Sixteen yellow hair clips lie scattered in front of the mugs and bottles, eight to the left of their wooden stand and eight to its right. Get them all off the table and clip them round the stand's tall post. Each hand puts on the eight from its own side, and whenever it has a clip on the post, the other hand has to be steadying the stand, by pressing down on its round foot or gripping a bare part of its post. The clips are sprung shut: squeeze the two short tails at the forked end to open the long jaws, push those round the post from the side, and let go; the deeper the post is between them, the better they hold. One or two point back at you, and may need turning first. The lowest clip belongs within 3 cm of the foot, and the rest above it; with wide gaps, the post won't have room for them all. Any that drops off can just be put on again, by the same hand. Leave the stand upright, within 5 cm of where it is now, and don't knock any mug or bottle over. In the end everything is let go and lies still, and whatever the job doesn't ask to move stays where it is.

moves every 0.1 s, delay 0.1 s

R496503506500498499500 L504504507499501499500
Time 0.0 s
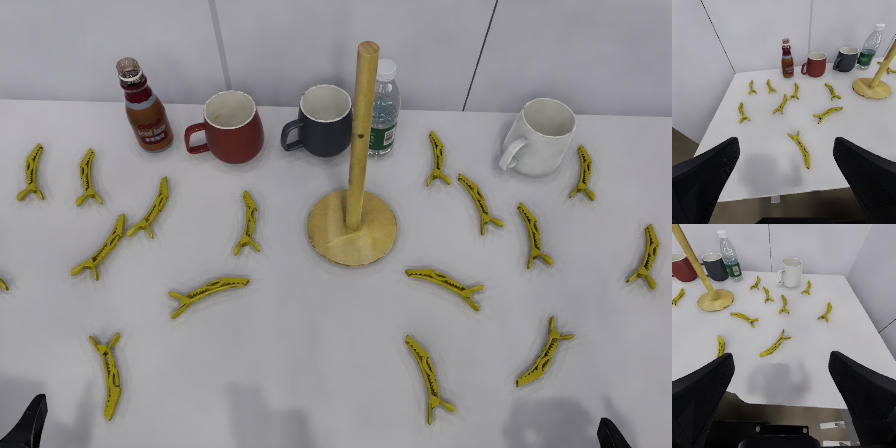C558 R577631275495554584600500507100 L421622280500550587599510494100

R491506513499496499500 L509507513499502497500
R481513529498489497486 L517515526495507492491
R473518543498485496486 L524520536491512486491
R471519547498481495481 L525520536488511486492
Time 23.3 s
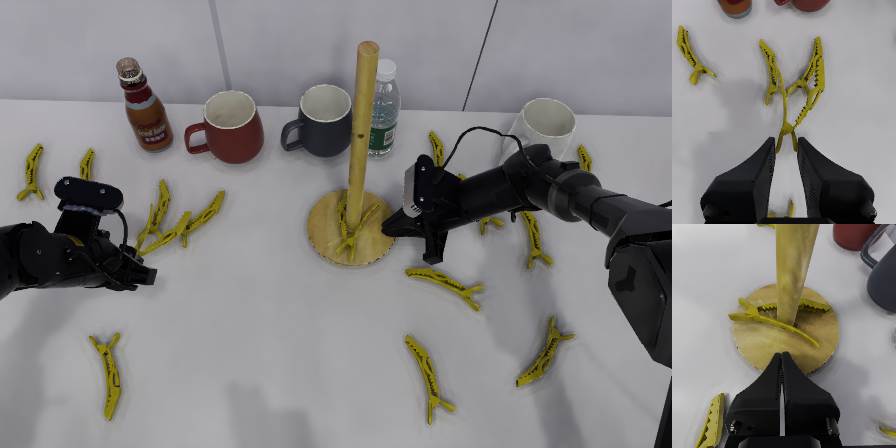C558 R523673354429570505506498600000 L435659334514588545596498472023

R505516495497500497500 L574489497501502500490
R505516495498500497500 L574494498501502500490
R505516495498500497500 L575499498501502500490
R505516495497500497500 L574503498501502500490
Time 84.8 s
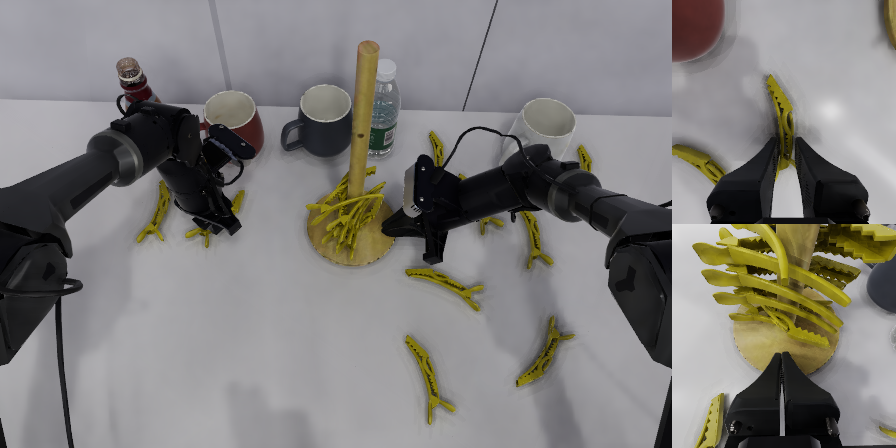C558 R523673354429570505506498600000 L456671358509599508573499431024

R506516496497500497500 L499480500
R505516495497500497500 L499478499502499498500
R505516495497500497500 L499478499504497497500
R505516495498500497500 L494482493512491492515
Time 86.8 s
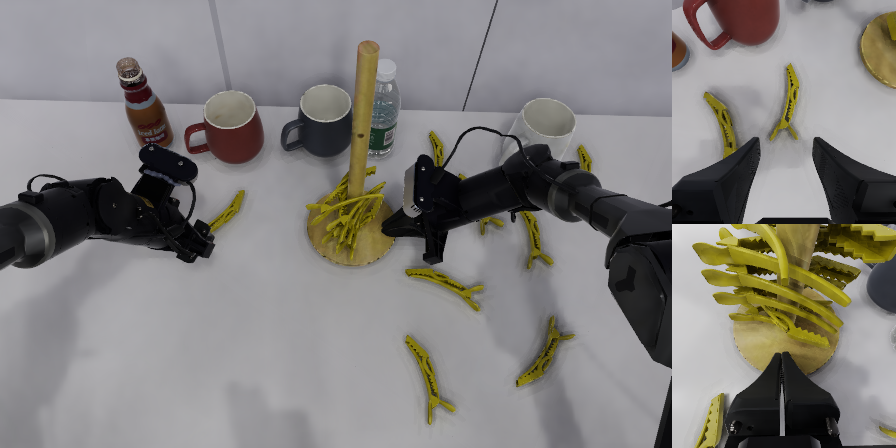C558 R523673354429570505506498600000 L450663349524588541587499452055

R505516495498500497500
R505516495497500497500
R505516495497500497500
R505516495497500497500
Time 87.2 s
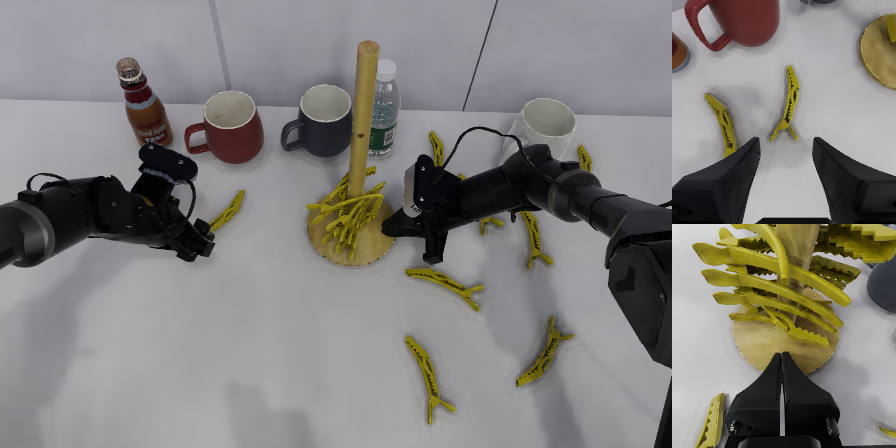C558 R523673354429570505506498600000 L450663349524588541587499451055

R505516495498500497500 L501511504
R505516495498500497500 L501522508
R505516495497500497500 L501525509
R505516495497500497500 L500523509
R505516495497500497500 L500515506
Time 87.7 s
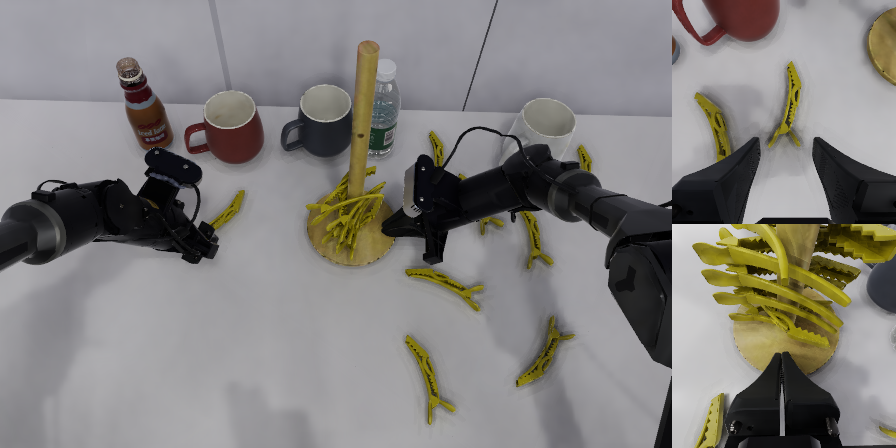C558 R523673354429570505506498600000 L451668350524588541587498452055

R505516495498500497500 L500509503
R505516495498500497500 L499505502
R505516495497500497500 L499504501
R506516495497500497500 L499504501
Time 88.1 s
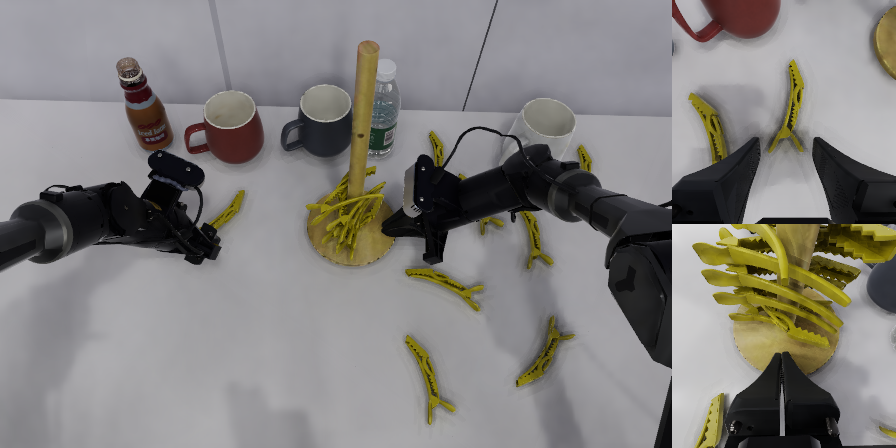C558 R523673354429570505506498600000 L451669351524588541587498452055

R505516495497500497500 L499505501
R505516495498500497500 L500504501
R505516495498500497500 L500503500
R505516495497500497500 L500502499500501500460
R505516495497500497500 L500501499500501500460
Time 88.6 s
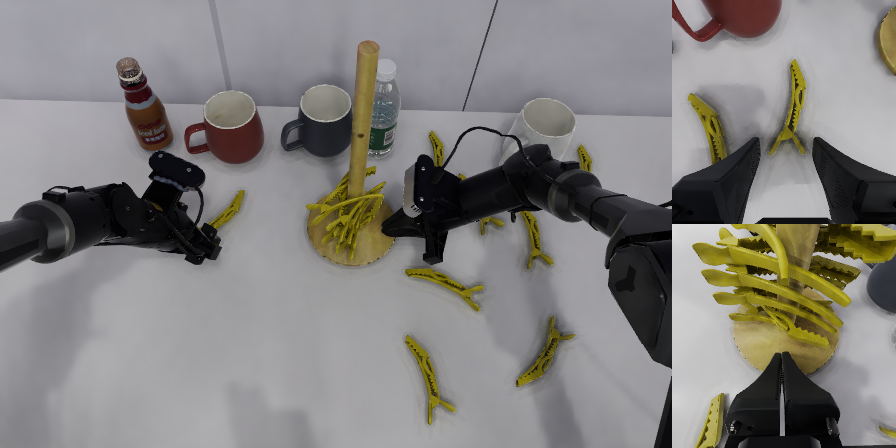C558 R523673354429570505506498600000 L451670352524588542587499452048

R505516495498500497500 L500491499500500500460
R505516495498500497500 L499481498500500500477
R505516495497500497500 L507465493500498500478
R506516495497500497500 L515451489500498500478
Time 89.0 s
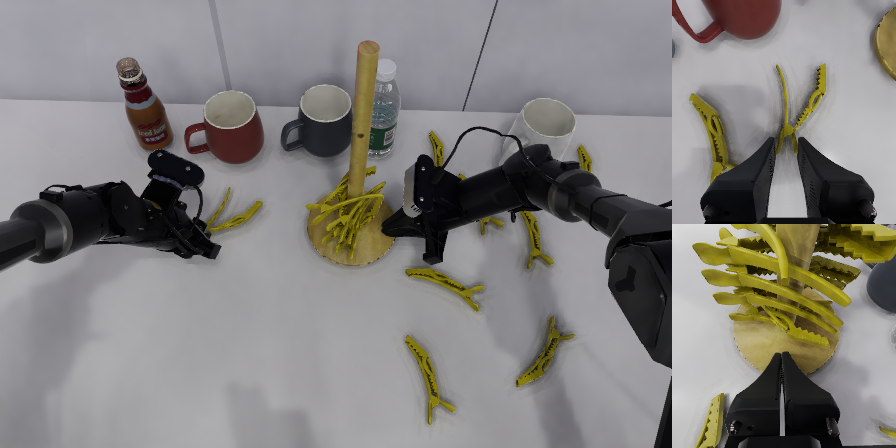C558 R523673354429570505506498600000 L451669352524588542588499452023

R505516495498500497500 L534447477500496500490
R505516495498500497500 L550450466500496500490
R505516495497500497500 L559456458499495500490
R505516495498500497500 L561460456500494500490
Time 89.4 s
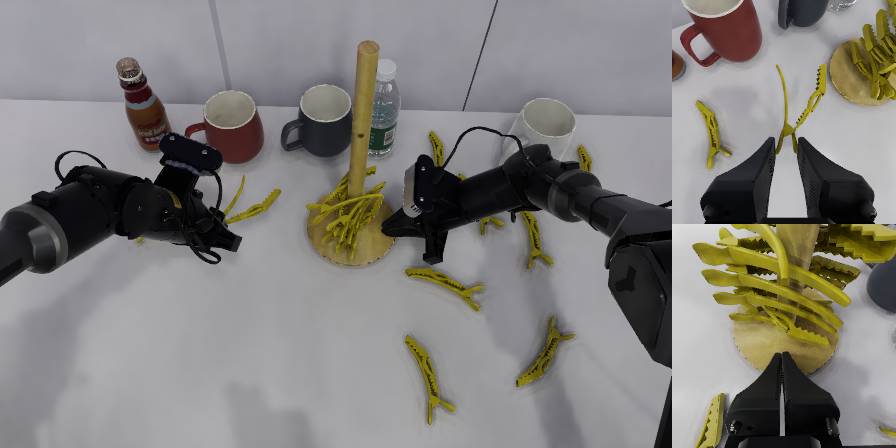C558 R523673354429570505506498600000 L462653344523588543589498455023

R505516495498500497500 L562463458500493500490
R505516495497500497500 L564464460500492500490
R505516496498500497500 L555472474501494500490
R505516495497500497500 L545481486501495500490
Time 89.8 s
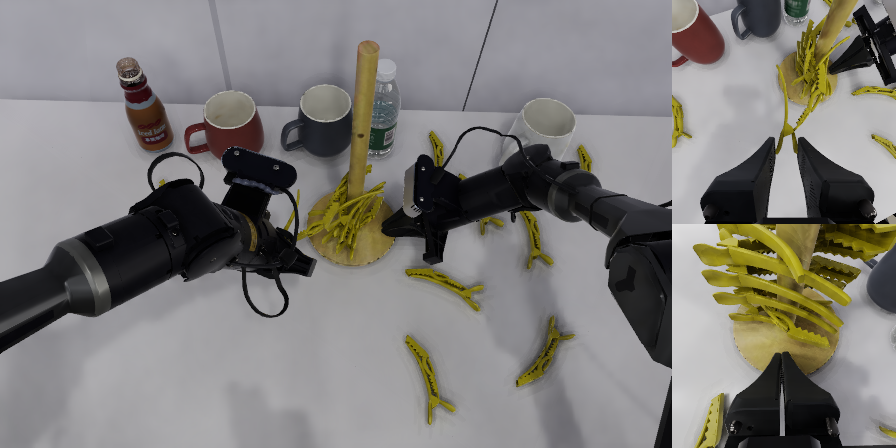C558 R523673354429570505506498600000 L484641330521588543592497461023

R505516495497500497500 L526493497501497502490
R505516495498500497500 L513499503500498502490
R505516495498500497500 L504500504
R505516495497500497500 L501498503
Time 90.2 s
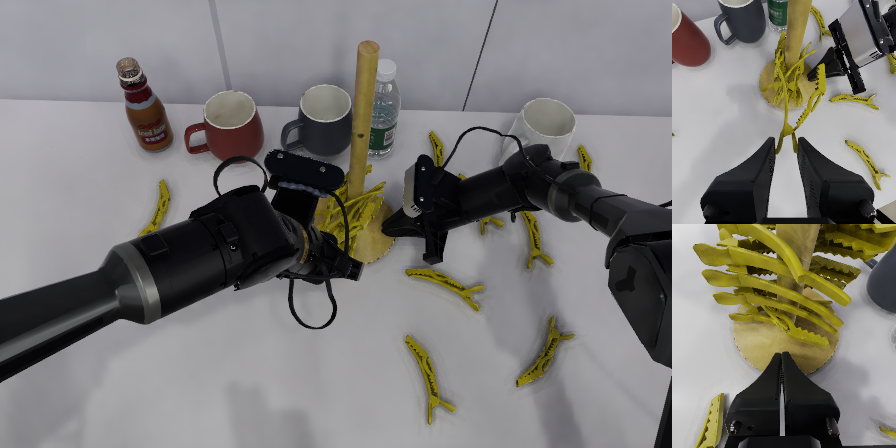C558 R523673354429570505506498600000 L493639328520588544593497464023

R506516495497500497500 L499497501
R506516495497500497500 L498497501
R505516495498500497500 L498497501
R505516495498500497500 L498497501
R505516495497500497500 L499497501
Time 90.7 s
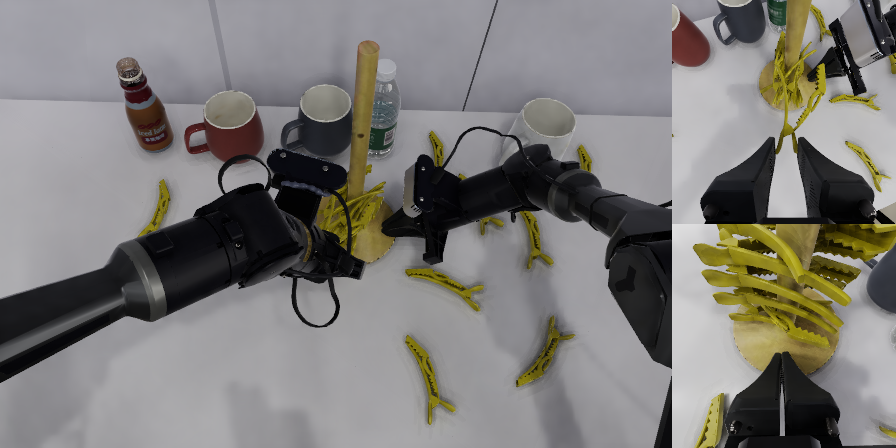C558 R523673354429570505506498600000 L493640328519588544593498464023

R505516495497500497500 L499498501
R505516495497500497500 L500498500
R505516495498500497500
R505516495498500497500
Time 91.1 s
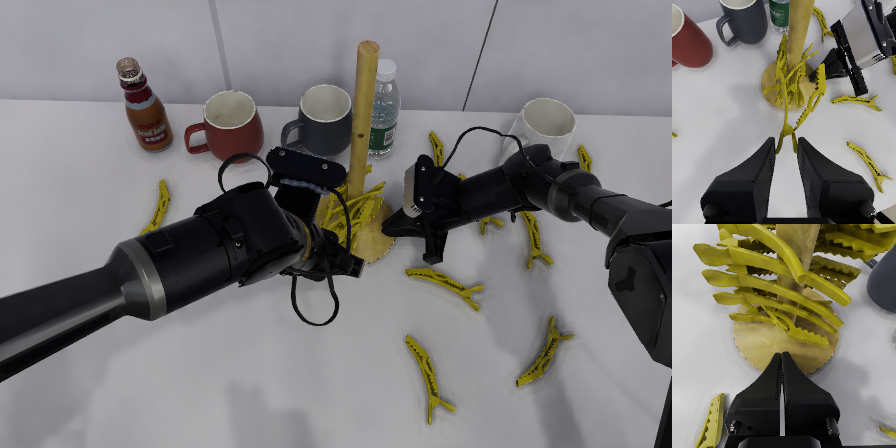C558 R523673354429570505506498600000 L493639328518588544593499464022

R505516495497500497500
R505516495498500497500
R505516495497500497500
R505516495497500497500
R505516495498500497500 L501500507
R505516495498500497500 L503500514
R505516495497500497500 L505502524
R505516495497500497500 L506505531
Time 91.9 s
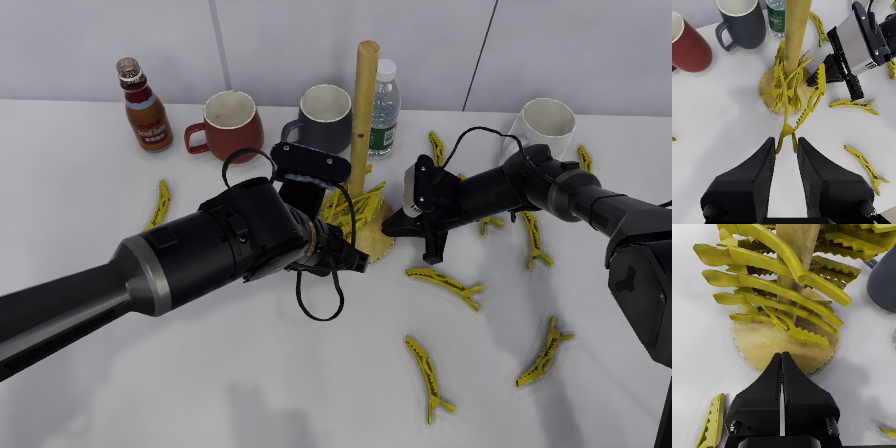C558 R523673354429570505506498600000 L495638331519587546593498464022

R505516495497500497500 L507506533
R505516495498500497500 L508506531499500501490
R505516495498500497500 L506505526
R505516495497500497500 L505505522
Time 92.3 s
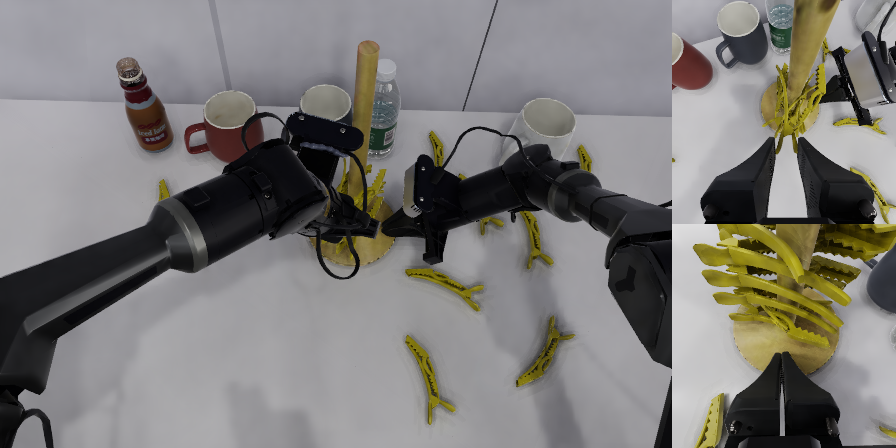C558 R523673354429570505506498600000 L498639341518587546593500464022

R506516495497500497500 L503504515
R505516495497500497500 L502504511
R505516495498500497500 L500504506
R505516495498500497500 L499504503
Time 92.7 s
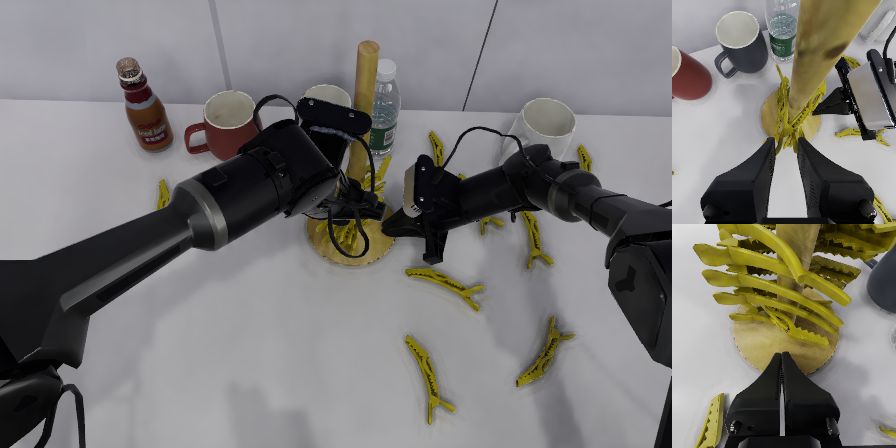C558 R523673354429570505506498600000 L499639346518587546593500464022

R505516495497500497500 L498504501
R505516495497500497500 L498503501
R505516495497500497500 L498503501
R505516495498500497500 L498504501
R505516495498500497500 L499503500499499499516
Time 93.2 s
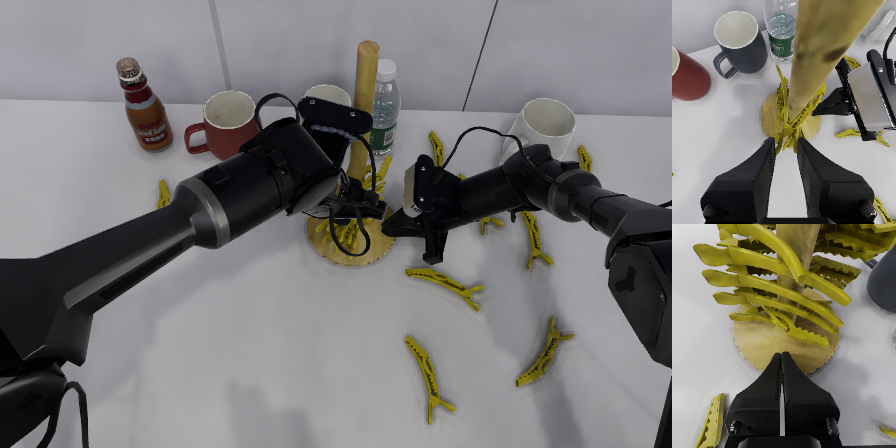C558 R523673354429570505506498600000 L499639346518587546593500464022

R505516495497500497500 L499502500499499499516
R506516495497500497500 L497501494500500500513
R506516495497500497500 L494501487
R505516495498500497500 L479501482500498500500
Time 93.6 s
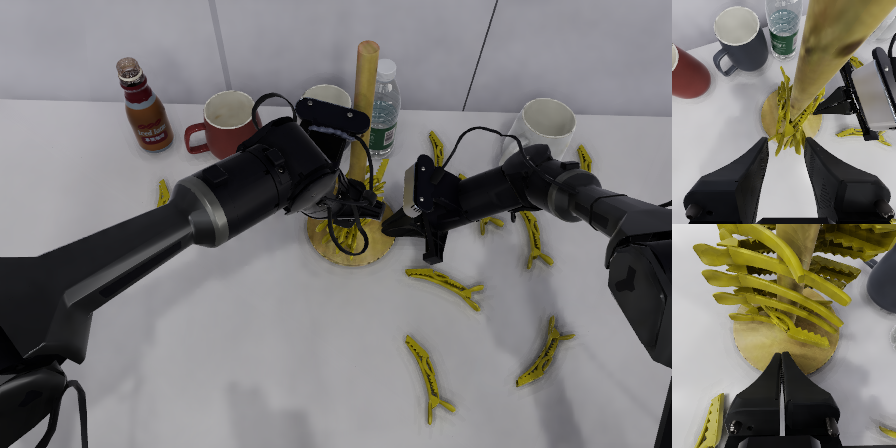C558 R523673354429570505506498600000 L498640346517588545593500464037

R505516495498500497500 L467499480501496499500
R505516495497500497500 L449501489503492499507
R505516495497500497500 L434505500504488499507
R505516495497500497500 L426512509505485499508
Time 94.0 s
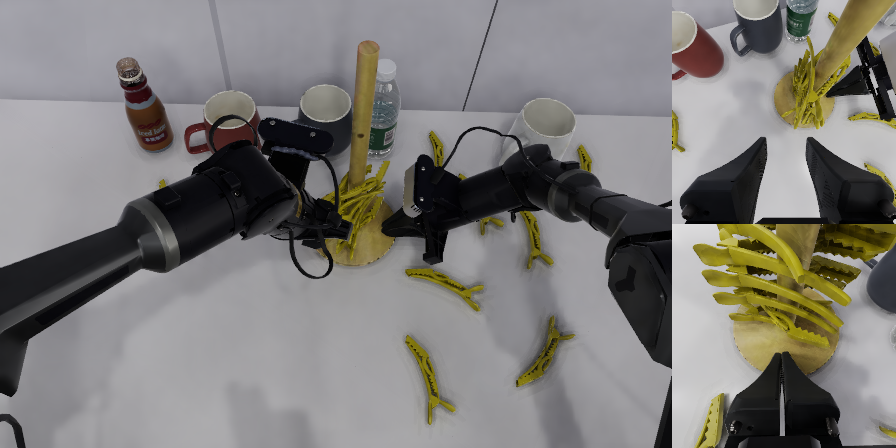C558 R523673354429570505506498600000 L486642340515588545595499469042

R505516495498500497500 L426516512505485500505
R505516495498500497500 L428522513505485500507
R505516495497500497500 L430525512505485500505
R505516495498500497500 L432529512505485499505
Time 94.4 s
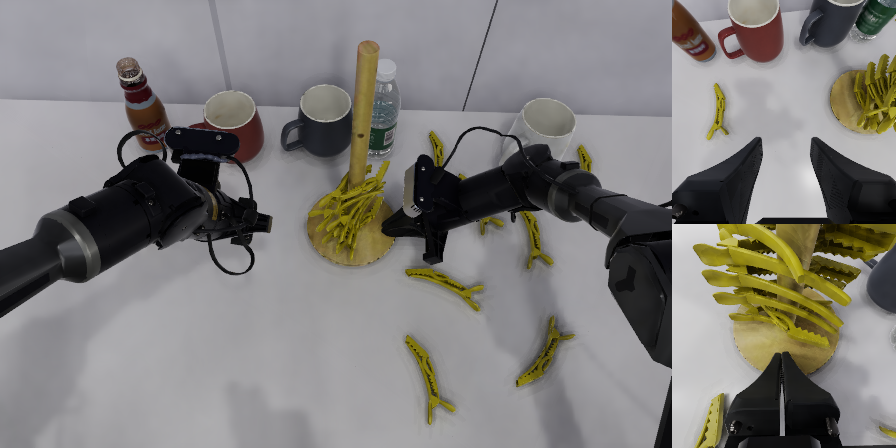C558 R523673354429570505506498600000 L462648344507587549599500487051

R505516495497500497500 L434530512505486499500
R505516495497500497500 L443527510505489500500
R505516495498500497500 L452525509504491500500
R505516495498500497500 L468521505502495500500
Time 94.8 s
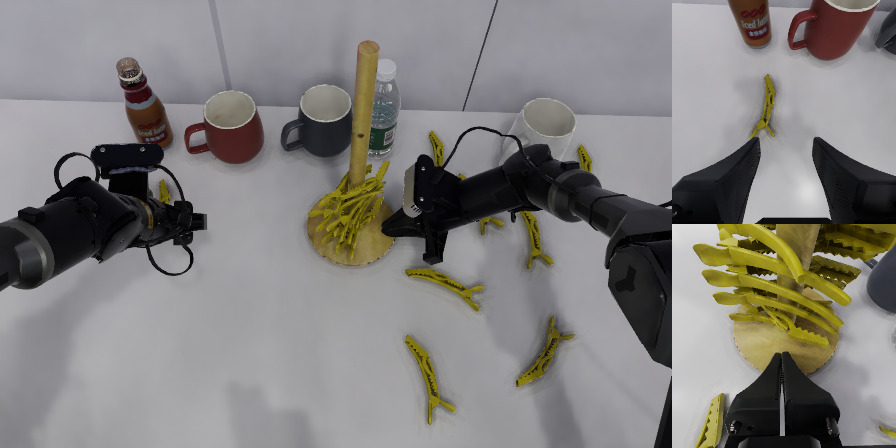C558 R523673354429570505506498600000 L440657347498585553600499504054

R505516495497500497500 L479516503501497500500
R505516495497500497500 L490509501
R505516495497500497500 L496505500
R505516495498500497500 L499503499
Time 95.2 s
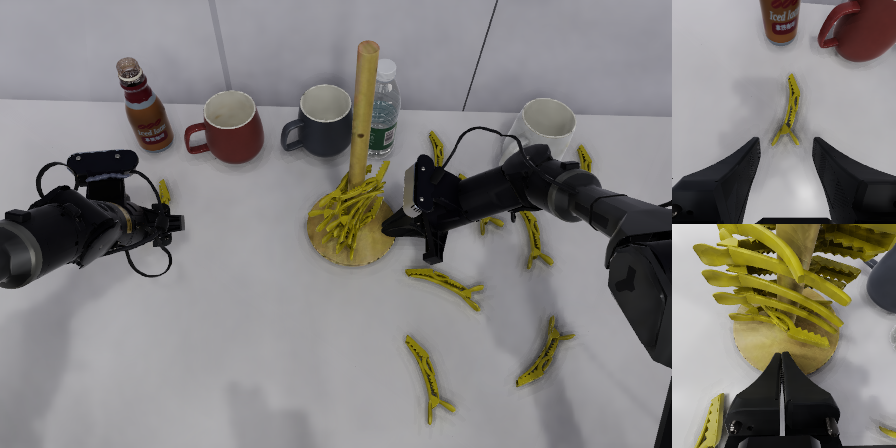C558 R523673354429570505506498600000 L433661349496584554600499509054

R505516495498500497500 L500503498
R506516495497500497500 L501503498
R506516496498500497500 L501503498
R505516495498500497500 L501503499
R505516495497500497500 L500502499
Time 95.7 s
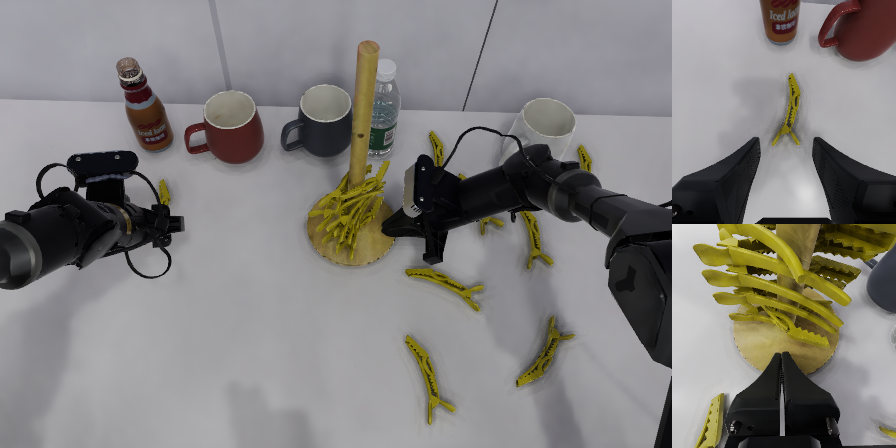C558 R523673354429570505506498600000 L433662349496584554600499508054

R505516495497500497500
R505516495497500497500
R505516495498500497500
R505516495498500497500
R505516495497500497500
R505516495497500497500 L500511503
R505516495498500497500 L499523506
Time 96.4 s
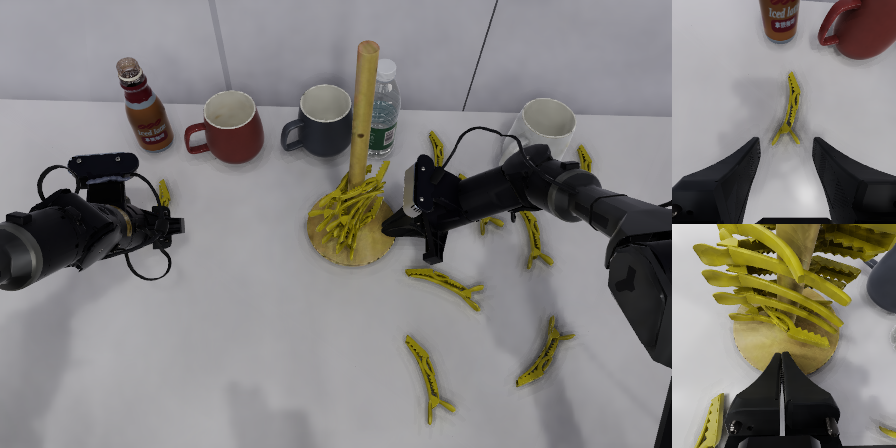C558 R523673354429570505506498600000 L433662349496584554600499508054

R505516495498500497500 L499525506
R505516495497500497500 L499521505
R505516495498500497500 L499510503
R505516495497500497500 L499504502
